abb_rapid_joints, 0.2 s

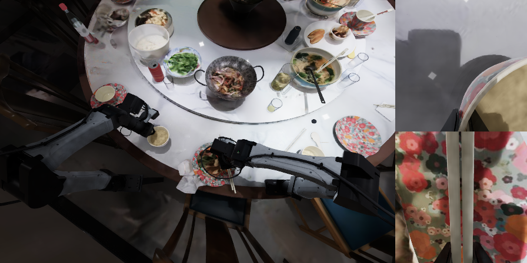R joints 67 100 63 -52 -4 56, 105 -119 38, -6 4 -100, 20 -98 -5, 14. L joints -23 88 56 -49 14 3, 246 251 67, 4 -27 -96, -45 -86 23, 7. Camera 42 1 718, 31 3 -95, 2 -100 -3
T_ROB_R: MoveAbsJ [67.0,99.7,62.8,-52.3,-4.0,55.7], vmax, fine, tool0;
T_ROB_R: g_MoveTo 14.2;
T_ROB_L: MoveAbsJ [-23.3,87.7,55.7,-49.3,13.6,2.5], vmax, fine, tool0;
T_ROB_L: g_MoveTo 7.3;

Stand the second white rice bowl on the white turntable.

T_ROB_R: MoveAbsJ [63.4,92.8,68.4,-61.2,-4.6,47.6], vmax, fine, tool0;
T_ROB_R: g_MoveTo 8.9;
T_ROB_L: MoveAbsJ [-24.6,89.3,69.9,-54.3,12.1,-5.0], vmax, fine, tool0;
T_ROB_L: g_MoveTo 1.6;
